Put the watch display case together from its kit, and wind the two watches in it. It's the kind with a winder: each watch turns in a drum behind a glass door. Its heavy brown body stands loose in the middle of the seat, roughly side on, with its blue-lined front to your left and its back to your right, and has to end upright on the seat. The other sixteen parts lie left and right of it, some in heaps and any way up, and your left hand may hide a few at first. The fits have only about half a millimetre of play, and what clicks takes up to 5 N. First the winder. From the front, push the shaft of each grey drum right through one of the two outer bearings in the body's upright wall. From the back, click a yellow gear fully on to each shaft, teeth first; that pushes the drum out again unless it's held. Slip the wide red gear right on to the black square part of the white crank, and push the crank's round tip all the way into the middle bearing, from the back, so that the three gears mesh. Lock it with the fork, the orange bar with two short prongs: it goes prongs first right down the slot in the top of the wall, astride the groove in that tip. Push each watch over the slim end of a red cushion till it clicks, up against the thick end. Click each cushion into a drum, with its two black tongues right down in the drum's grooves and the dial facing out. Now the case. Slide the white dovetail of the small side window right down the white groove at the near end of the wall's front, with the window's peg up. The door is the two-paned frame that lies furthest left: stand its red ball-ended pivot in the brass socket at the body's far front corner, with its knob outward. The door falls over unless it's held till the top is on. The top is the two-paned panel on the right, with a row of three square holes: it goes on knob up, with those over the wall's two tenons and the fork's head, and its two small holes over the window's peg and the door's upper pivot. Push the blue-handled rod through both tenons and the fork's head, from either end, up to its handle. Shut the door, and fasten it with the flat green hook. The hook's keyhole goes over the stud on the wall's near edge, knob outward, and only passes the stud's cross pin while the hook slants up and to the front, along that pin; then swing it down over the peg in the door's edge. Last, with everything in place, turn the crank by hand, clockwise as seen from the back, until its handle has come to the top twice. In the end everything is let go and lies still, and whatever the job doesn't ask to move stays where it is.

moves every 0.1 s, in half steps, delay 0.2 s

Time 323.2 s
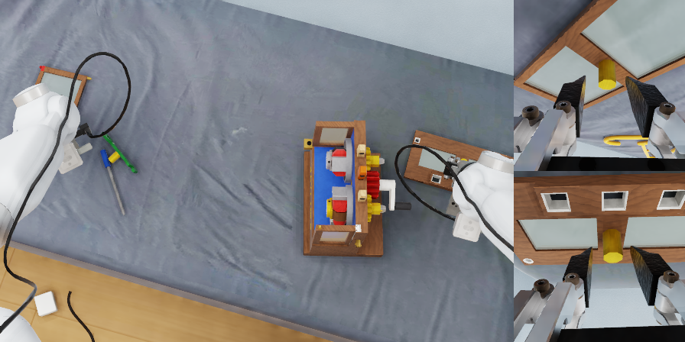C571 R603843372515587547404500529033e609710278 L400843400475586545413501450034e411724295

R501510504498502500467 L497508505500500500466
R500504502498502500467 L499504502500500500467
R499500502500500500478 L498500500500500500478
R500500502500500500485 L500500500500500500486
R500500500500500500485 L500500500500500500486
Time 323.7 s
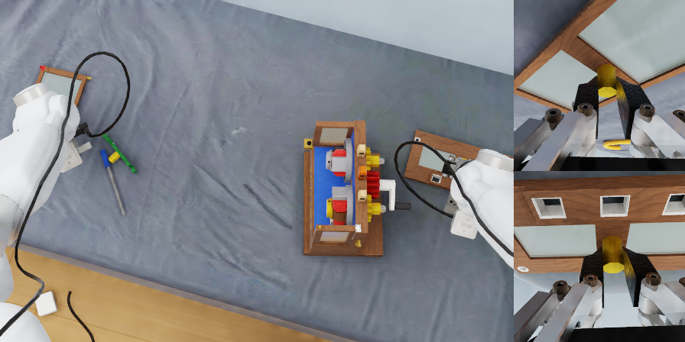C571 R603846373515587547405500530016e606712279 L399845401475586544414500450015e415725296

R500500500500500500485 L500500500500500500486
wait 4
R500486500 L500486500
R500472500 L500474500
R503452505e535470491 L498456500
R504442507e539464490 L498446500
R501446506 L499448504
R499452504 L501456504
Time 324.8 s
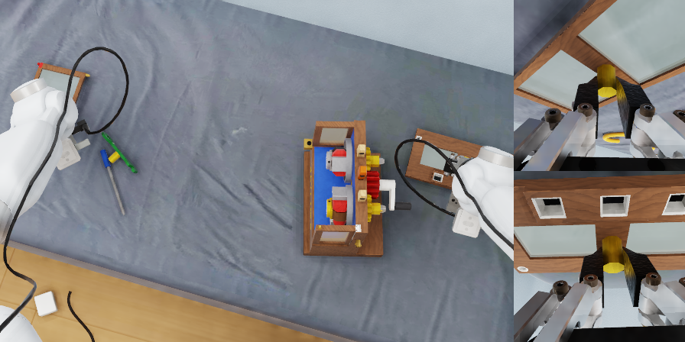C571 R603841372515587546405501530016e609709278 L399840400474586544414500450015e411723295

R501472504 L501474504
R501488504 L501486506
L501496504
L499496504
L499496502
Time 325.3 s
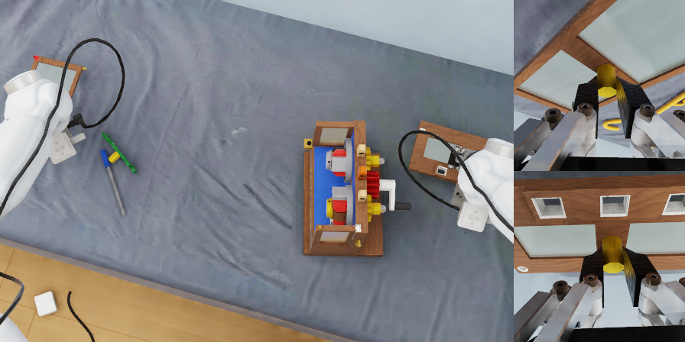C571 R603834373515587547405500530016e613704277 L399833400475586544413500450015e406719293

R502496501 L499496502
R502496501 L499496502
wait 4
R493482506500492500490 L521496493499498494490
R486462512500486500490 L541492483498498486490
R483442521502480500490 L560490477497500480490
R481434523502478500490 L565490471494500477490
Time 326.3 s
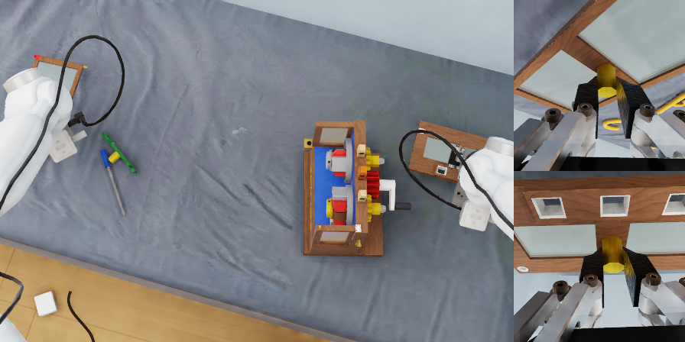C571 R601830374513587547403500526016e615701278 L403832400478587544414505449015e404718292

R483438521500480500490 L563490474497500478490
R483438521500478500490 L562488476497498478490
R481436521502476500490 L565490471496498476490
R481432521502476500490 L569488472496500476490
R487454516500484500490e511476495 L546494478496500484490
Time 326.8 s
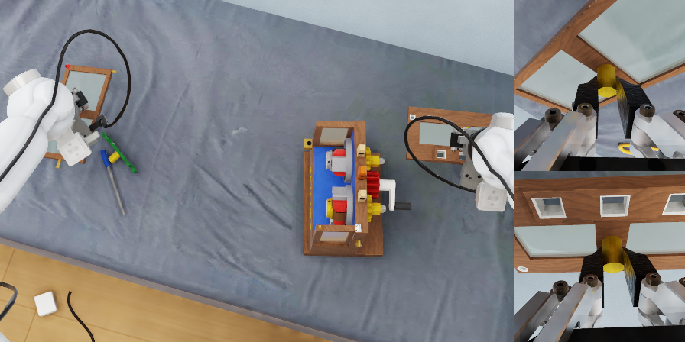C571 R596816378504587549400500508016e617692278 L417829394494591541417518447015e400716289

R487456514500484500490e511480493 L546492478496500484490
R478450512500480502490 L557490473497498478490
R473436517502476501490 L571488470496500476490
R485454514502484500490 L546494478498500484490
R485464508500484500490 L548492479498500484490
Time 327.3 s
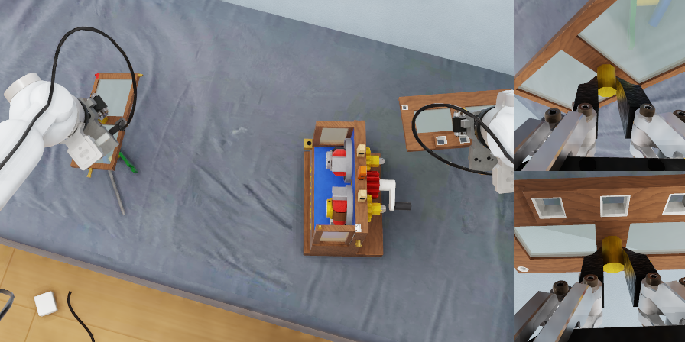C571 R591803382495587549401500490016e620684277 L432826389510592538423532445015e397715286

R478464503500478500490 L558490475495498479490
R473450509502476500490 L571488472496498474490
R483464506500484500490 L546492480498500484490e496510484
R480472503500484500490 L546494478496500484490e498512484
R475472500500478500490 L562490474497498478490
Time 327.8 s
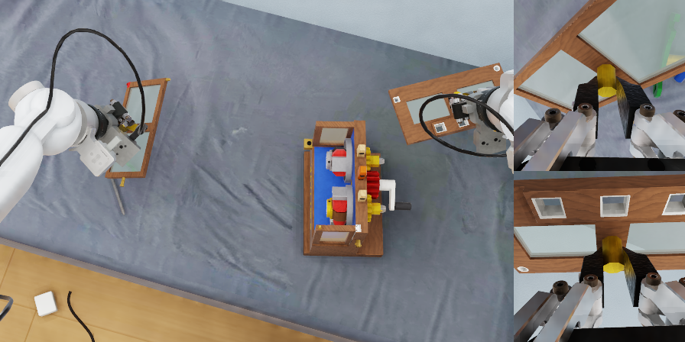C571 R586792384486587548404499473016e620676277 L446823384526590536430543443015e395715283

R471462501500474500490 L577488470496500474490
R482472502500484498490e487470507 L549494475496500484490
R484476500501484498490e485470508 L546494480498498484490
R474476496500478500490 L563490474497498478490
R470472495500476500490 L572490467496500474490
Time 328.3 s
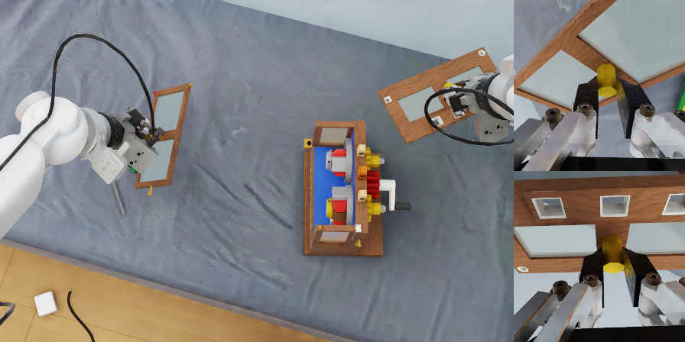C571 R580785384478587545410499456016e618670278 L460820378541585534440553441015e394717280

R482478501501484498490 L552492477498500482490
R481482497502484500490 L550494477496500484490
R472482488500478500490 L562488476497498478490
R468480488500474500490 L577486470496498474490
R478484495500482500490 L551494475496500483490
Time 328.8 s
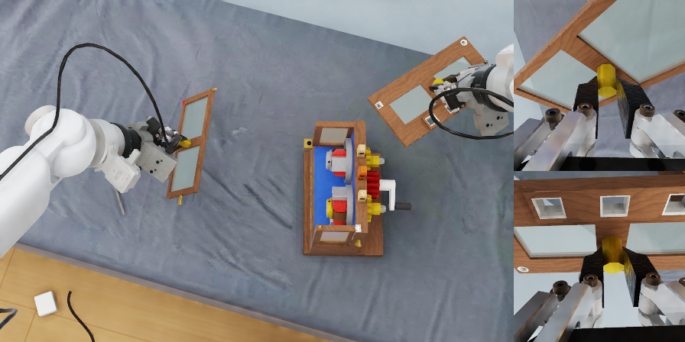C571 R574780383471586541418500442016e616666279 L473817373553578533449560438015e394719278

R480488493500484498490 L552492477498500482490
R474488488500480498490 L562488476497498478490
R466484486500476500490 L576488466496500474490
R477490491500482500490 L553492474498500482490e511526487
R479494489500482500490 L552494477496500483490e513526484
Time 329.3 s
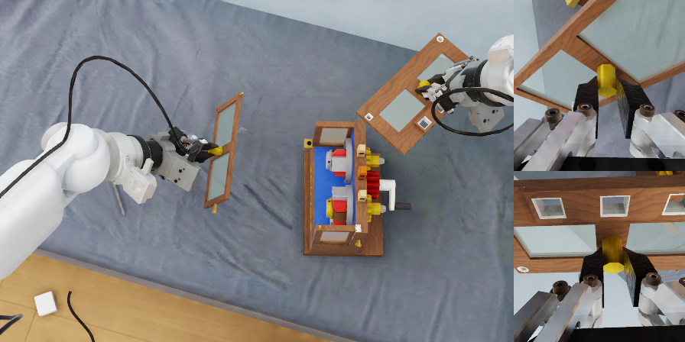C571 R566775380463587534432499427016e614662281 L489813367568566532464568436015e396723276

R473496482500478500490 L563488474494498477490
R466496480500476500490 L575486469496498474490
R476498486500484500490 L549494475498500482490
R475502482500482498490 L554492476498500482490
R468504473500476498490 L562488476497498478490
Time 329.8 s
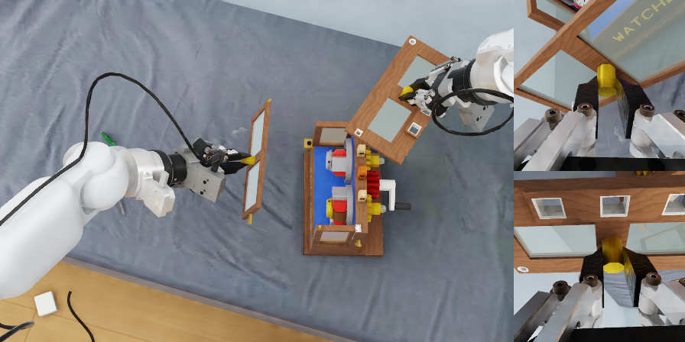C571 R560774376458586528444499417016e611661282 L502811362577556531475571434015e398728273

R459506467500474500490 L572486467494498475490
R454514458500470500490e495508505 L566488469494498477490
R448522451500466500490e496514507 L562488474497498478490
R453518460499476502490 L545494480496500484490
R456522457498478500490 L531502484497500488490
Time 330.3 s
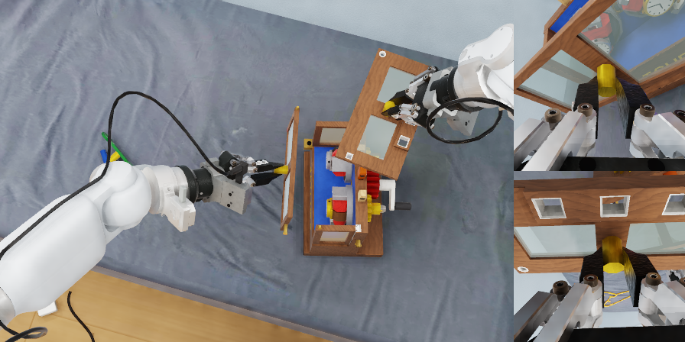C571 R552775369454587519464501407016e609661283 L516807357585542531489572432015e403734271

R453526452498472500490 L524510488498500490490
R455526452498474500490 L521512486498500492490
R464528457498478500490 L512522491
R470524462498480500490e499522504 L506526492
R473522466498484499490e501524504 L502526493
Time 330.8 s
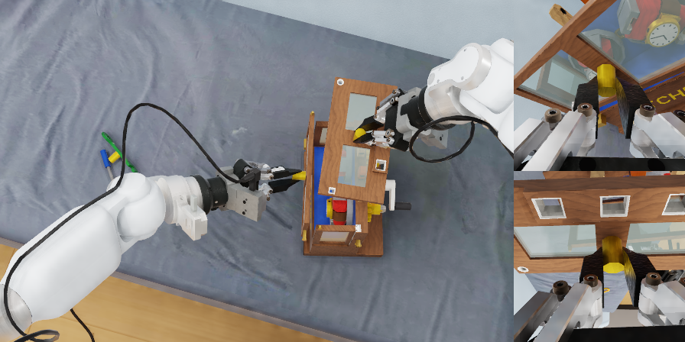C571 R541779360450586509485501401016e607663285 L523808355588535531496572431015e407738270

R473520476498490500490 L503514495
R481520482498492500490 L503506497
R486520485498492500490 L505500497
R493514489 L505498497
R499514494e508520498 L505498497
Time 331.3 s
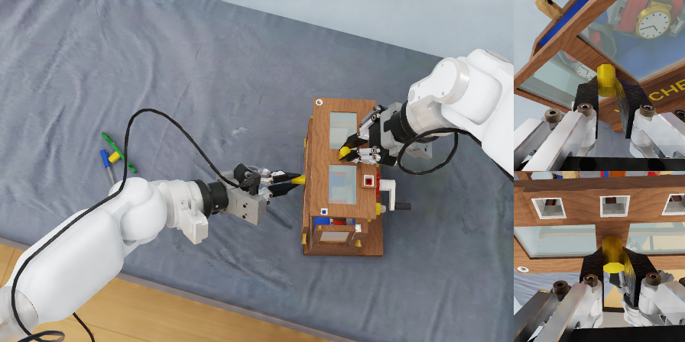C571 R536784354450586502496500400016e606667286 L523811354588535531496572430015e408740270

R501518496e510524498 L505500497
R497518497 L505498497
R500518498 Le496492509
R500518498 Le497492511
R498512499
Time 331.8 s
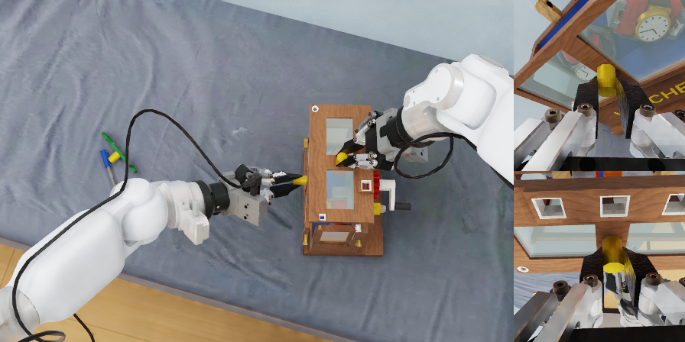C571 R535787353450586501497500400016e607670286 L524811354589535531496572430015e408740270

R498506499
hold
Re506508499
R500504498e505508497
hold
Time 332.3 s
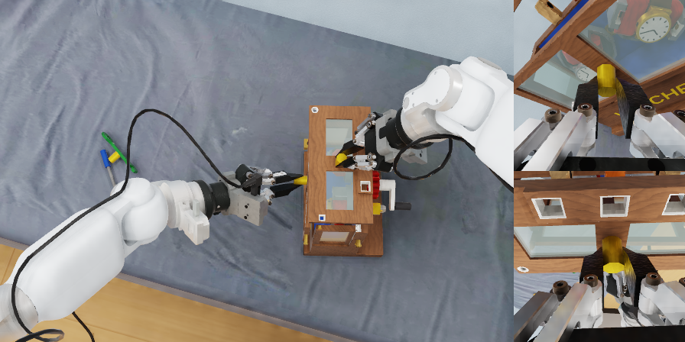C571 R535789353450587501498500400016e606671287 L524811354589535530496572430015e408739271

hold
hold
hold
hold
hold
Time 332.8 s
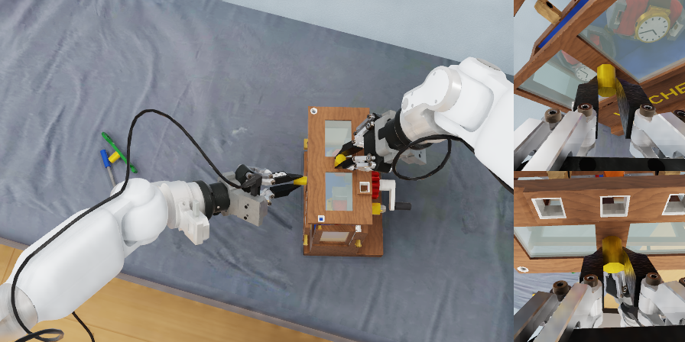C571 R535789353450586501497500400016e607672287 L524811354589535531496572430015e408739271

hold
L500504502
L500508502
L502512501500498502490
L504514499
L503508497
L501506496
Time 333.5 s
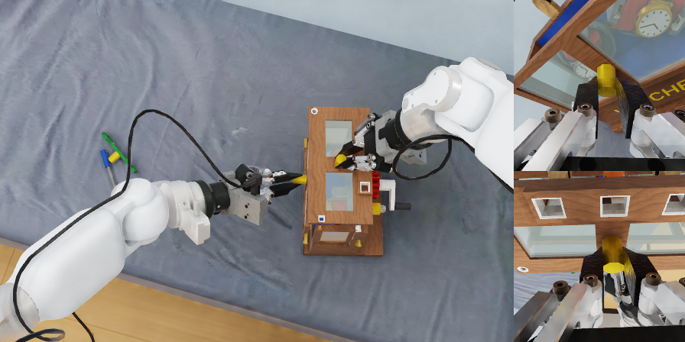C571 R535789353450586501497500400016e607672286 L524812355588535532496572431015e409739272

L500504498
L500504498
L500504498
hold
hold
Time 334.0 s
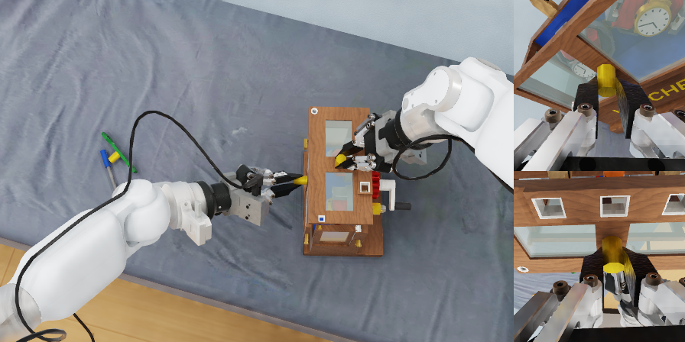C571 R535789353450586501497500400016e607672286 L524813355588535532496572431015e409740272

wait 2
L502500500
L502502500499498502490
L500504500
L501502498
L500504500
L498506500
L500506500
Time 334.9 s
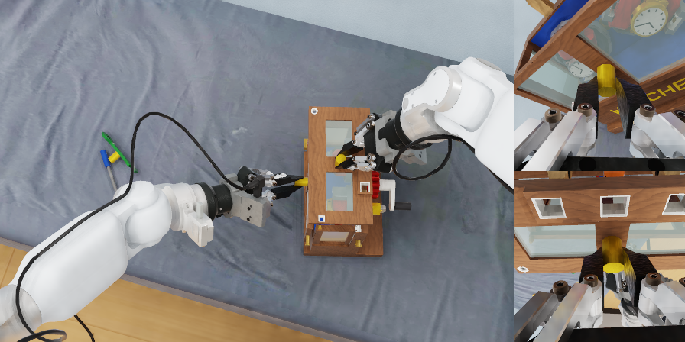C571 R535789353450586501497500400016e607672286 L524814354588536532496571430015e409740271

L500508500
L500506500
L500506500
L500504502
hold
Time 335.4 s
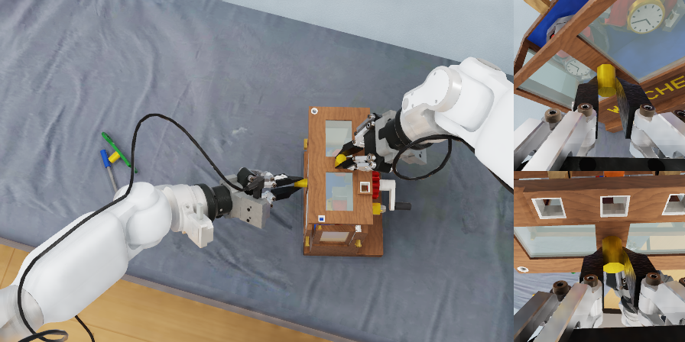C571 R535789353450586501497500400016e607672286 L524815354588536532496571430015e410740271

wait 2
R501502498
R501506498502500501490
R501508498
R499508496
R500506498
R500506498
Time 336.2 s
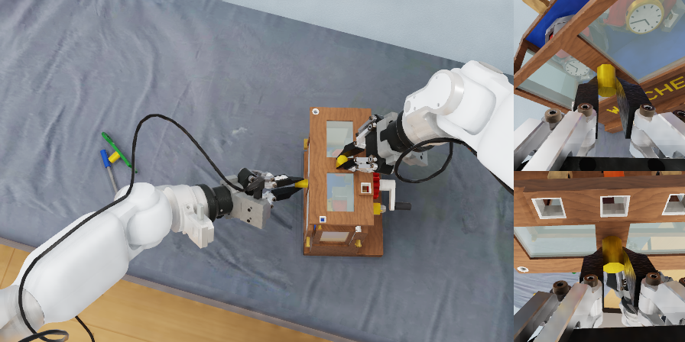C571 R536790353449586502497501400016e608673286 L524815354588536532496571430015e410740271

R500508500e505518497
R500508500e507520496
R496506499
R498504500
R500506500
